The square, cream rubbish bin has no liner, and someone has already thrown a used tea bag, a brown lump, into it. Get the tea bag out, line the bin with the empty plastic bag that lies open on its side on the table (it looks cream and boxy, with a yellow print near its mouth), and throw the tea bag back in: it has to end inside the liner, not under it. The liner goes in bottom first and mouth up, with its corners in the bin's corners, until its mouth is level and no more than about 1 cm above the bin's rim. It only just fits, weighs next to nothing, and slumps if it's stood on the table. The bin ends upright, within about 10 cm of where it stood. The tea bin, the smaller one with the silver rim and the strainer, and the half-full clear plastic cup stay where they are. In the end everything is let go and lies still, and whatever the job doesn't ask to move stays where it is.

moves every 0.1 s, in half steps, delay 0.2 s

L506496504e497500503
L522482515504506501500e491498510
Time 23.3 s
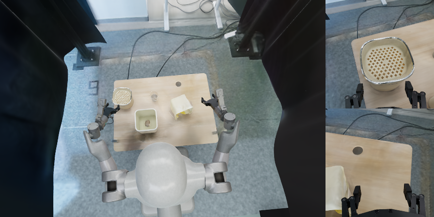C572 R574769357475557578595498532071e577764233 L413773343516558580598498481070e427765224

L549462529509516501500e480494522
L574444540511522502500e469490532
L596432544512528504500e462486541
L614428540511532507500e454480550
L625428530511536507500e449474554
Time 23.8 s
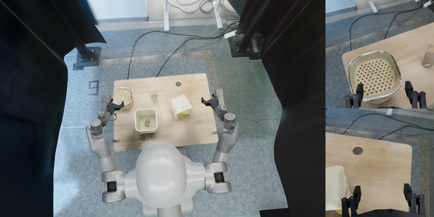C572 R574769357475557578595498532071e577764233 L424765350525554580595499470070e422764228

L633436516508540510500e443466554
L633452499505540513500e440458558
L627468482501540515500e438450554
L613492466496538518500e440444551
L594512454491534522500e440436547
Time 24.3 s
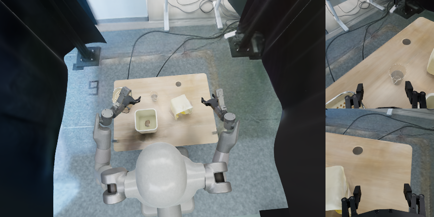C572 R574769357475557578595498532071e577764233 L457751354547552571580508441070e409756241

L571532443485530524500e440432540
L544548438482526526500e444428533
L519562434480520526500e447426523
L495568432478516527500e452428513
L476570432475510526500e456430507
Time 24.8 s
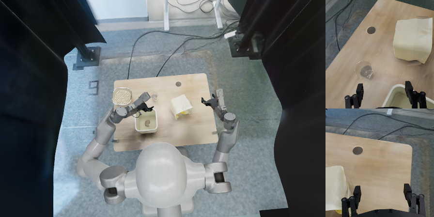C572 R574769357475557578595498532071e577764233 L476758340553569549559511420070e395740251

L460564436476504523500e462434501
L451560439478502523500e466440495
L448552444480500520500e474448492
L448542450481498517500e478456491
L456532460484496514500e484466491
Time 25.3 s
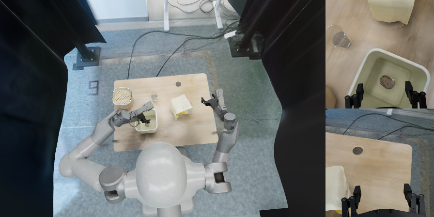C572 R574769357475557578595498532071e577764233 L469774323540587529553504415070e385724252

L467522472489496510500e488476491
L481512481493498505500e493484492
L491504493e496492495
hold
hold
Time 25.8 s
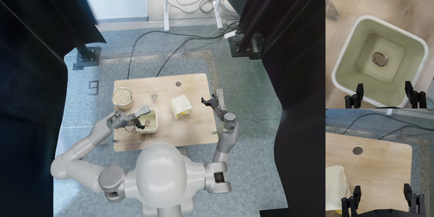C572 R574769357475557578595498532071e577764233 L461781315532593520554500416070e382717251

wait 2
R492504490505492496500 L509510507497492503500
R484506480510484492500 L518522515494484506500
R479512465512478487500 L526534525491476512495
R474514458515474484500 L530540530490472514495
R473518454515472484500 L530554523489472512495
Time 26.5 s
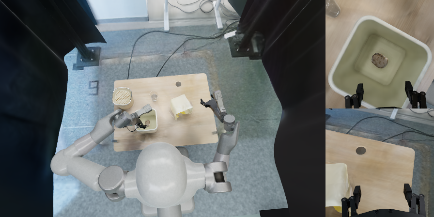C572 R572769355471554579592492539071e578763229 L463784317528594520562498421070e384716256

R475518454514472485500 L526568518489472510500
R485512471507484491500 L515548505492484507500e527492541
R488510477507486491500 L506548500493488505500e518482534
R482506474511482490500 L498558507496486508500
R483512470509482490500 L500568500494486506500
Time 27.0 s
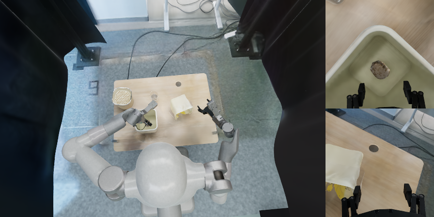C572 R566772346460548578580476555071e580760217 L469796321516597517577498437065e393719270

R483510470511480490500 L502570495491486505500
R480512467512478487500 L499574496492484507500e530514523
R485514469509482488500 L502566493493486505500e527508522
R482516466511480488500 L499556496497494503500
R476516462514474485500 L499556498
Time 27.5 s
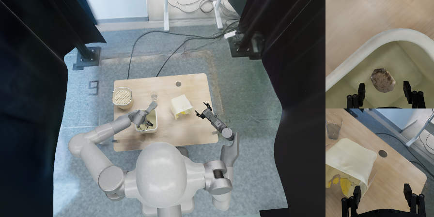C572 R561773339451544576566462565071e581757210 L468813321509599513585500448065e399722274

R474520456515472484500 L501538496498498501460
R473520454515470484500 L501514496498498501460
R486516473507484491500 L502502499500500500460
R488514477506486492500 L502500499500500500465
R482510474509482490500 L502500499500500500467e503490508
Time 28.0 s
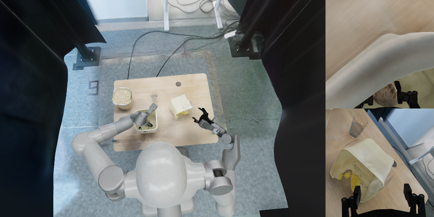C572 R555776330440541569545445571071e584753204 L468821321507599513586500450034e402725276

R484512472509482488500 L502500499500500500467e503488509
R492510484504490494500 L500500500500500500467
R493508487505492496500
R491506486505492496500
R491508486504492494500
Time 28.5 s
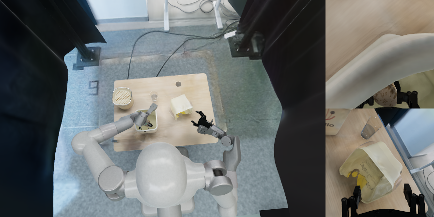C572 R551778325435541564532438571071e586751202 L468821321507599513586500450033e402724277

R492506488504492494500
R492504488504492494500
R493504487505492496500
R492504488505492496500
R495506493
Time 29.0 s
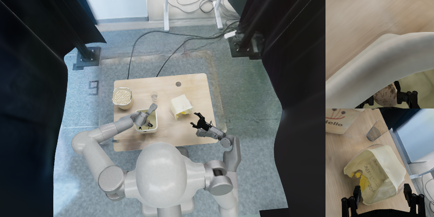C572 R549779322432541561524433570071e586750201 L468822321507599513587500450033e402724277

R499504498
hold
hold
R498504505506498498500 L500472500
R493508511512498498500 L500444500
R491510516516498498500 L500426506505508496490
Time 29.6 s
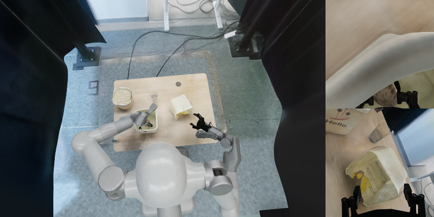C572 R548779321431540560521431569071e586750201 L468821321507599512587500450033e401723276

R491510516518496498500 L500424506510516492490
R489508517520496495500 L498424507511516490490
R493506511512498498500 L499452504506510494490
R492506513511498500493 L499452504508512493490e480460490
R493508517516498497493 L501438502509518490490e471452483
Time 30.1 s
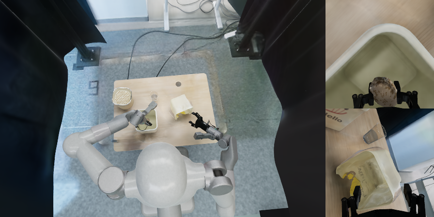C572 R546781324431534564516421559071e583753203 L469804321514598516582498442033e395715273

R490508519520498497495 L494424506513518489490
R488510519522496496500 L487426500513518489490
R487512522522496496500 L480426497513520489490
R490508519516498498500 L480444497511516490490
R490506519518498498495 L462462490509514490490e465462443
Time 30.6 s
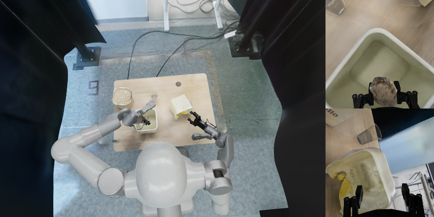C572 R544784328430526566511412546065e578756206 L468789321526594521571496430033e387706266

R490508520522496496495e497510522 L444472480509514490490e460460425
R492508520519498500500e513504519 L440478481509512495490
R489512517518496496500 L441484478506510494490
R486512520521494494500 L436486476508512493490
R485508524522496496500e515506529 L427490475508510493490
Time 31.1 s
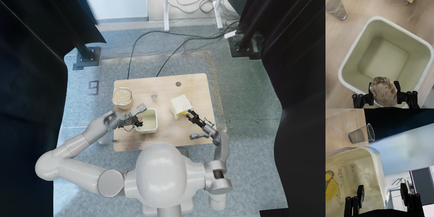C572 R542786333429516568507405530060e576759211 L458780317537590524560496420033e378698250

R493504517513500500500e537494514 L456494484502506495490
R491508510509496497490 L454494484503506497490
R488508515514496497490 L442490480509510495490
R487506522516496497494e527498529 L425492476508508493490
R491504516510498499500e534492518 L450496486502504495490
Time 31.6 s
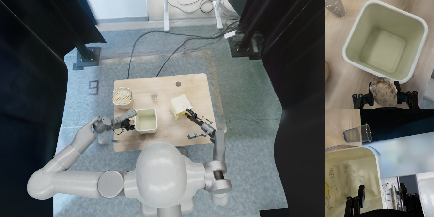C572 R539788337427508568503401515055e579760217 L445777311545586524551498414033e375696233

R488506513509496497487 L450494486503504497490
R482506521513498495487 L442490480508510493490
R478502529516498497491 L426490477508510493490
R485500518510498499500e511500526 L450496486503504497490
R496500508504498499461e513496512 L478500497
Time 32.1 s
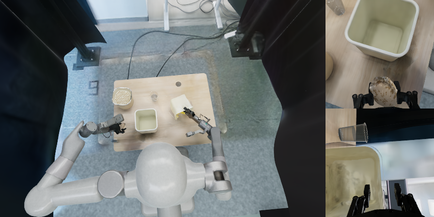C572 R536788342426502567500400503040e583760222 L431775306553581524543499410033e375696219

R501502502500500500461 L496500501
R500502500500500500474 L496500501
R500500500500500500494
hold
hold
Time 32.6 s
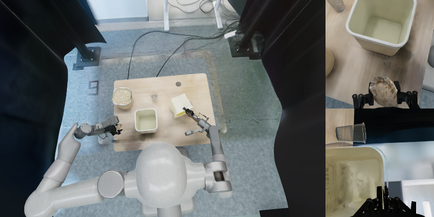C572 R534789344425500566500400500002e584760225 L427775304554581524542500409033e375696215

hold
R492472503489502498499
R484446503479504495499
R475422501479504495499
R470426500479502495499e505494483
R470428500479502495499e515492495
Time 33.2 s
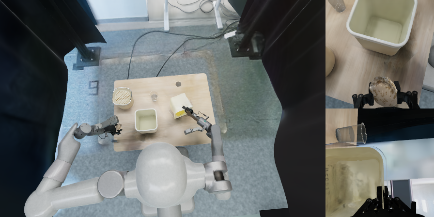C572 R533783344427510567497401511002e582760222 L427775305554581525542500409033e375696215

R464434496478502493499
R460432495478502493499
R460432495481502494499
R471448497488500496499
R476458498490500497499
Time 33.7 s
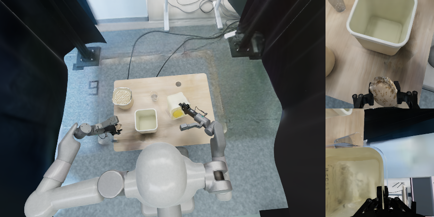C572 R525767344430529566493406533002e583760222 L427775305554581525542500409033e375696215

R477464500490502497499
R474462499493500498499
R480470497493500498499
R484474497494500500499
R485478499496500499499
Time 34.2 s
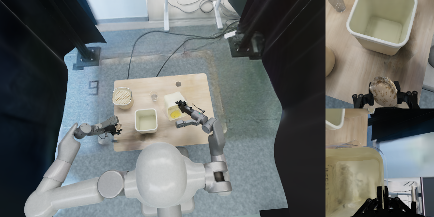C572 R519759344432538563490410543002e583761228 L427775305554581525542500409033e375696215

R487482500
R489482500497500499499
R491486499
R489482500498500501499
R491486499496500499499
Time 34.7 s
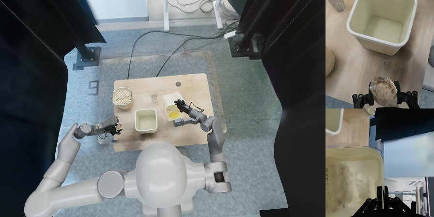C572 R517755343433541562489412547002e583761233 L427775305554581525542500409033e375696215

R493490498e512496511
R496494499e514494504
hold
hold
hold
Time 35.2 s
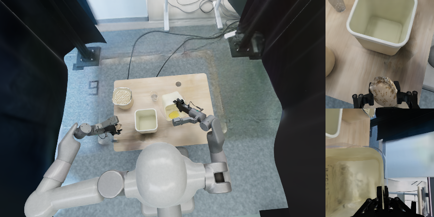C572 R516753343433543561489414549002e584761236 L427775305554581525542500409033e375696215

hold
R491480503491502499499
R483466506484502497499
R467442508479502495499e520480610
R456436507472504493499e522462639
R446436504471502489499
R439442503471502491499
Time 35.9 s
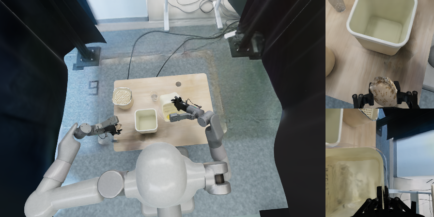C572 R511747343436554555489423563002e585758250 L427775305554581525542500409032e375696215

R439466501471504489499e543384638
R439486501470506487499e518388621
R436498499470504487499
R433502496471504489499
R454500497483502493499
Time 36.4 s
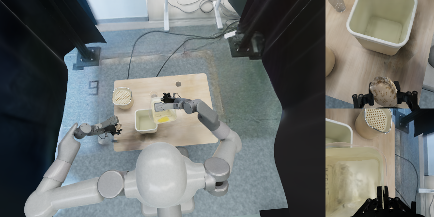C572 R495740342442572537487446583002e591737283 L427775305554581525542500409032e375696215

R457506498483502493499
R444516492472504493499e455450548
R456510496481504494499
R460510501483504493499
R452520496472504493499
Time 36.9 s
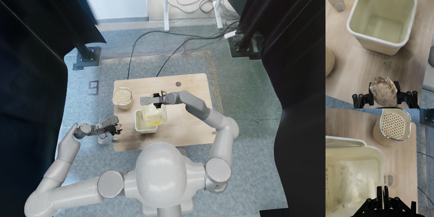C572 R481742339447582521486467593002e581724297 L427775305554581525542500409032e375696215

R463514496481502494499e466464525
R473516503483504495499
R474522505481504494499
R470524500479504495499
R481514500488504496499e483472512
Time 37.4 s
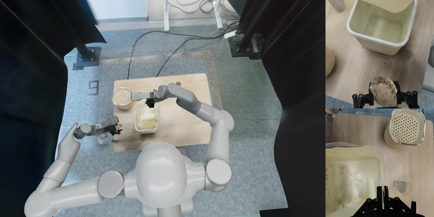C572 R472746338452587507487485598002e572717303 L427775305554581525542500409032e375696215

R491514503490502497499e493470511
R498516511492502494499
R494518508490504497499
R492514503491502499499
R494512502490502497499e494476506
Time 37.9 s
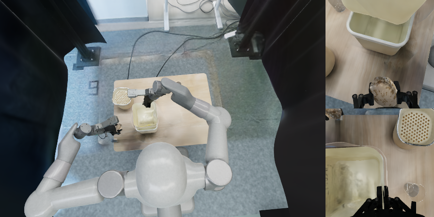C572 R468750338455589498489497599002e567713306 L427775305554581525542500409032e375696215

R494514502490502497499e494468508
R497510510494502496499
R498510507
R499504503
Re503490501
